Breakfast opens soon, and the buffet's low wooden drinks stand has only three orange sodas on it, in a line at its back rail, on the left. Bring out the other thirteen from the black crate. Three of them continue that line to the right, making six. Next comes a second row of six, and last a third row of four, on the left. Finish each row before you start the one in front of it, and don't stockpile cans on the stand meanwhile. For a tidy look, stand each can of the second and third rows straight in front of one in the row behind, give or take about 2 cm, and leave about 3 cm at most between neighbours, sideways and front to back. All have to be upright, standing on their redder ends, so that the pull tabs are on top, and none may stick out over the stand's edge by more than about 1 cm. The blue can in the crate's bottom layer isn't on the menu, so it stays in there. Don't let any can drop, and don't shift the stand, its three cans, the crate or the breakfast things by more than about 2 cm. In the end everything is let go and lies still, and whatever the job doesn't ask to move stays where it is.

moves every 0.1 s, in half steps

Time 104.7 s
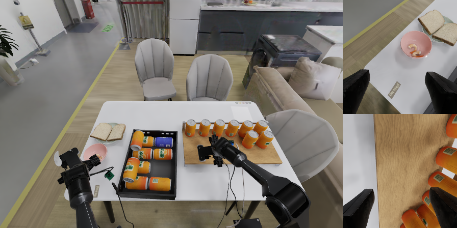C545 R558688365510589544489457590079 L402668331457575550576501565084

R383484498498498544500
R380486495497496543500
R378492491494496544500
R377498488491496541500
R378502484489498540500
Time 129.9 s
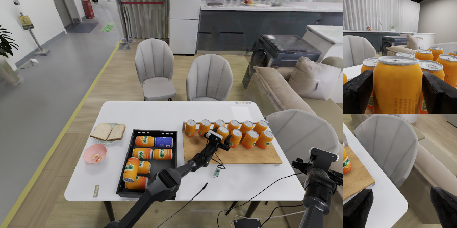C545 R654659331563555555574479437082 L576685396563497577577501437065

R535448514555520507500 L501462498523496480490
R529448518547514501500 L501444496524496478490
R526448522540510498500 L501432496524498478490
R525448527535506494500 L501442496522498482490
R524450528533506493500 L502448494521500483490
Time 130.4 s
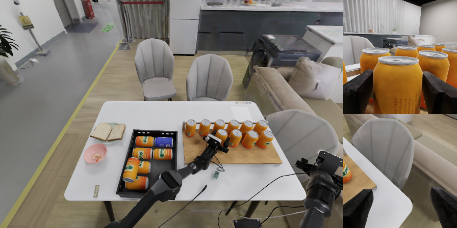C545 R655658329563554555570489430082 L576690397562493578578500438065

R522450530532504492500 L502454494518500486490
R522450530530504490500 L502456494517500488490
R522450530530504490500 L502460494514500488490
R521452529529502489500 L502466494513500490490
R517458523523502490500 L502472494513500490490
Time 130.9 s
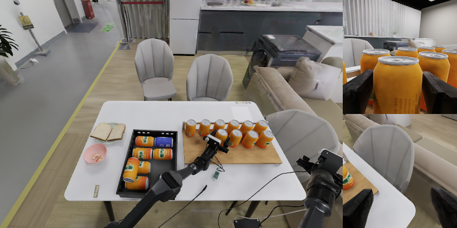C545 R656656331564550558569495428082 L576690397561489578579500438065

R515466517516500489500 L502476494512500491490
R511472511510500490500 L503476492512500491490
R507480508509500492500 L503476492511502493490
R505488504505500494500 L503476492511502493490
R502494501 L502476494509502495490
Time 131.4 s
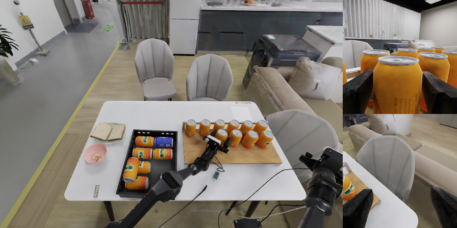C545 R658652333566544561569497427082 L576690397561487578579500438065

L502476494509502495490
L502476494508502493490
L502478494508500493490
L501478496506500495490
L501478496505500496490
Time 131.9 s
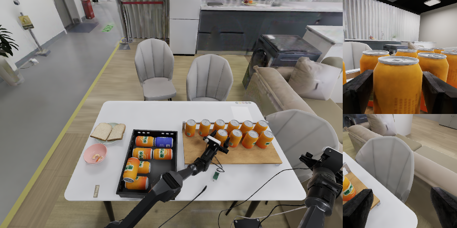C545 R658652333567544560568496427082 L576690397561485578579500438065

L502480497
L501482498
L501482498
L501482498
L501484498
L501484498
L500486500
L497486500
L496488502
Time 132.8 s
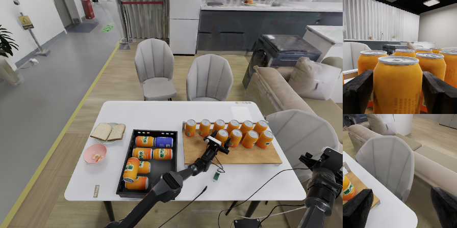C545 R658652333567544560569496427082 L577690396562485577578500438065

L496488502
L496488502
L496490502
L496490502
L496490502
L499492502
L498496503
hold
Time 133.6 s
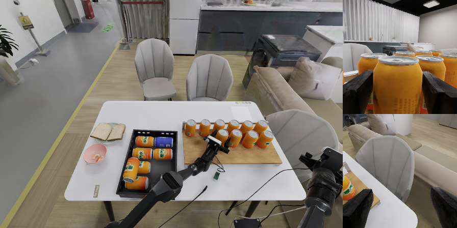C545 R658652333567544560569496427082 L577689396561484577578500438065

hold
L500508503
L503516502
L503518502
L502524501
L499524502499500502519
L499518502499500502519
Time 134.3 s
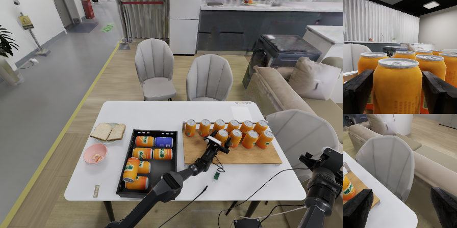C545 R658652333567544560569496427083 L577688396561481577578500438075

L500514500499500502515
L504536501494500505500
L506560502489502511500
L505570504486502512500
L505570504486502512500
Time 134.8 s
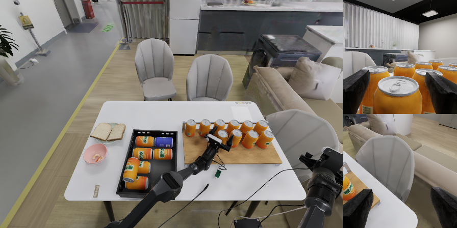C545 R658652333567544560569496427083 L577683396560477577579500438083

L491552483489502511500
L474524465491500508500
L456492449495500504500
L450462441500500497500
L444456442498502499500
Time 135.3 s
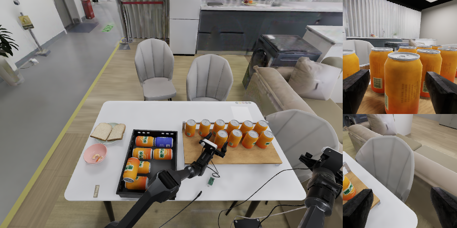C545 R658652333567544560569496427083 L568689389561489578579501439083

L440466443493502502500
L434478454485502509500
L430482463482500514500
L425488472478498516500
L419498480475498519500
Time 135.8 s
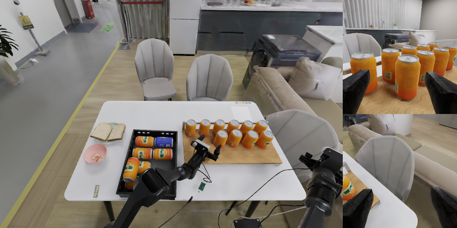C545 R658652333567544560569496427083 L554682380562502579579501438083

L418506482472496519500
L418512482471496521500
L419516480472496519500
L419518480474496518500
L420522479475496516500
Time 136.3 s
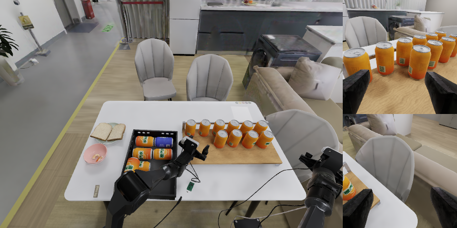C545 R658652333567544560569496427083 L537679375559522578580500440083

L422524477475494516500
L422526477475494516500
L420526476476492514500
L419528478476492514500
L419530478476490514500
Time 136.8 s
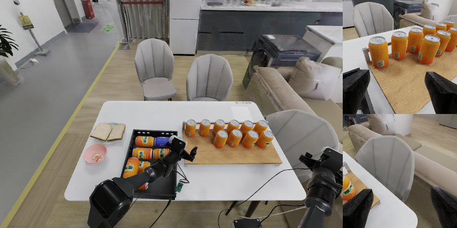C545 R658652333567544560569496427083 L520676370553536577583499444083

L420532479477490513500
L422534477477490513500
L422536477477488513500
L421536474476488512500
L421538474476488512500
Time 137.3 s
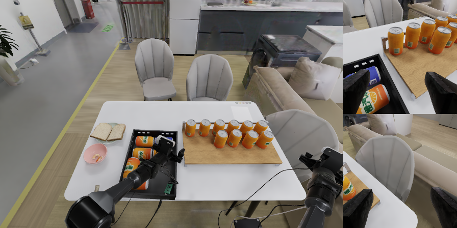C545 R658652333567544560569496427083 L503673364545545577586500450083

L420540476474486510500
L420542476474486510500
L421546474474484510500
L421550474474484510500
L422554473473484509500
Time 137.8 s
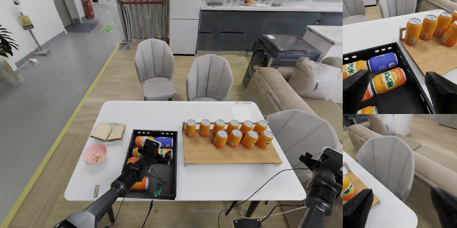C545 R658652333567544560569496427083 L486671358535553577591500459083

L422558473471482511500
L425560472470482510500
L425564470467480507500
L425566467465480509500
L426568465465480509500
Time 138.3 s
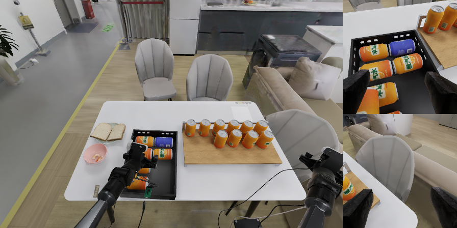C545 R658652333567544560569496427083 L470673351522561576596501471083

L427570464464478507500
L433572463465478506500
L441570465466480504500
L456568471468484503500
L464566475469486501500
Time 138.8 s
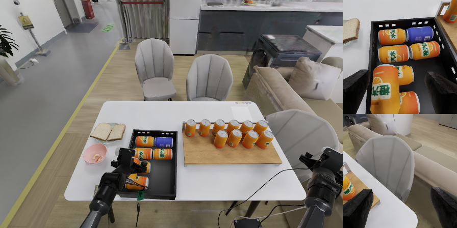C545 R658652333567544560569496427083 L457676344511568572599502483083

L472564478469488501500
L475562480470490500500
L479560481472492501500
L487558487474494500500
L491558488476494499500
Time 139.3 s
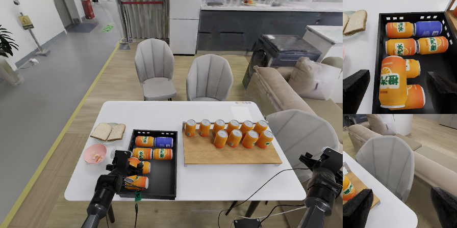C545 R658652333567544560569496427083 L453677341506571570599502489083

L489558489474494498500
L485558486473492499500
L487558485473494499500
L490558487473494499500
L495556491474496498500
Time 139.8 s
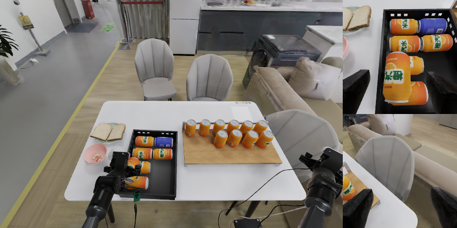C545 R658652333567544560569496427083 L450678339504573568600503492083

L498556493477498497500
L499554494477498497500
L501554496477498497500
L502552497477498497500
L502552497477498497500
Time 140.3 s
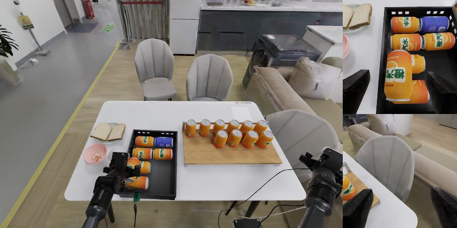C545 R658652333567544560569496427083 L450679339503575567600503492083

L502548497480498497500
L501536498484498498500
L501524498490500497500
L501512498
L501504498
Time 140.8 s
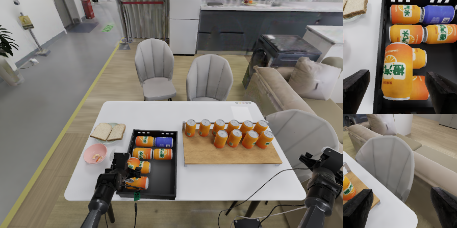C545 R658652333567544560569496427083 L450684338504579561600500493083

hold
hold
hold
hold
L500522503492500501500
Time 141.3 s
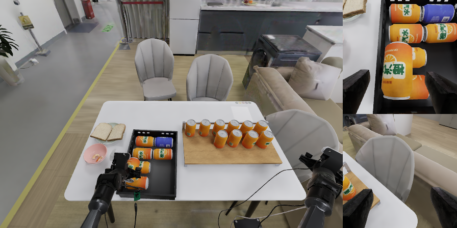C545 R658652333567544560569496427083 L450685338504580560600501492083

L498542506483502502500
L499552507479500501500
L499550507480500502500
L501538508484500501500
L500530510487500500500
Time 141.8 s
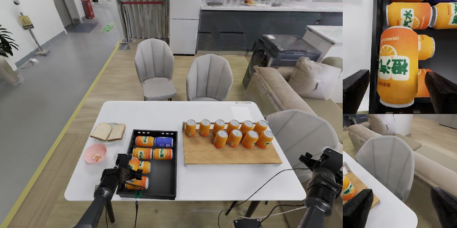C545 R658652333567544560569496427083 L450696338504589546600500493083

L500520510492502501500
L500516510493502502500
L501510511496500502500
L500506510497500500500
L501502508
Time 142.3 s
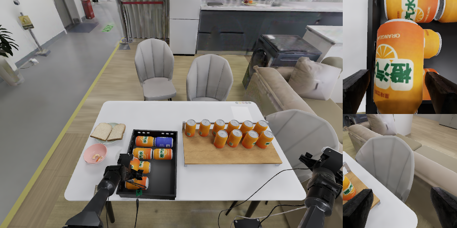C545 R658652333567544560569496427083 L450701339503592540600499493083

L501498506
L501494506502500501490
L501494506502500501490
L502492504502502501495
L502492504
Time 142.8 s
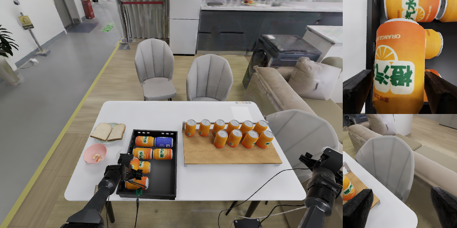C545 R658652333567544560569496427083 L450702339503592539600499493074

L502492504
L502492501
L502494501502502501460
L501496498500500500460
L500496500500500500460
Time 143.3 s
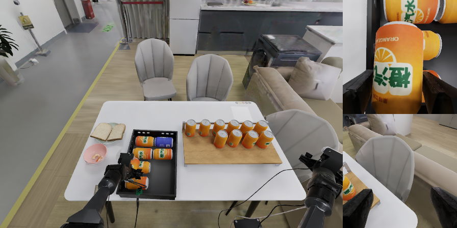C545 R658652333567544560569496427083 L450701340503592540600500492065

L500496500500500500460
L500498500500500500460
L502484501506500499490
L500470503513500500490
L501452506521500499490
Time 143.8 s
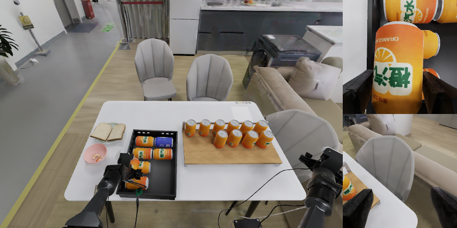C545 R658652333567544560569496427083 L450699339504591541600500492065

L500440510527500498490
L500436510528500499490
L498436509528498499490
L498456509521498499490
L497476510513498500490
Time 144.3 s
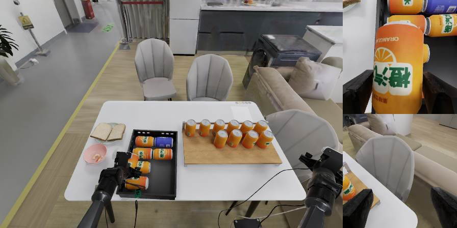C545 R658652333567544560569496427083 L450689339504585553600501492065

L497488510507498501490
L497490510507498501490
L497490513508500499490
L499488514510500500490
L499488514508500499490
